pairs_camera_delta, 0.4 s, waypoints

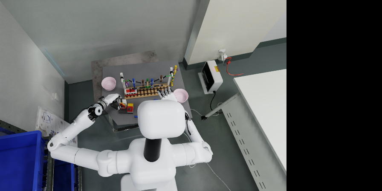R 95 -39 1018, -74 -56 38, -35 -17 -92, 24, tips -39 127 189, -45 170 207, -50 121 152, -70 125 143, -91 131 136. L -154 60 1123, 66 39 64, 5 -88 48, 18, tips 22 101 201, 22 156 213, 33 118 159, 55 122 155, 77 127 151. Camera 1124, -2 -48 -88

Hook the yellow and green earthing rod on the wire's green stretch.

R: position x=+39 y=-54 z=+15 rotation rx=-16.0 ry=+19.9 rz=+0.5 grip=+6 thumb thumb_x=+0 thumb_y=+1 thumb_z=+0 index index_x=+0 index_y=-1 index_z=+0 | L: position x=-20 y=-10 z=-18 rotation rx=+0.0 ry=-0.1 rz=-0.1 grip=+8
